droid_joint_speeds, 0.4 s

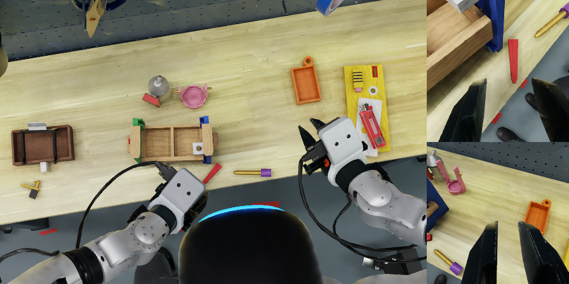R joints -28 -73 68 -19 61 -16 -22, 260 -136 131, 78 39 -49, 44 -90 -1, 18. L joints -30 54 -72 -13 -45 12 18, 195 55 30, 49 -49 -72, -72 -70 -1, 42. Camera 103 32 1029, 17 -2 -99, -11 -99 0

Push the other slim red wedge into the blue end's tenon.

[0.00, 0.00, 0.00, 0.00, 0.00, 0.00, 0.00, 0.78, 0.00, 0.00, 0.00, 0.00, 0.00, -0.01, -0.01, 0.48]
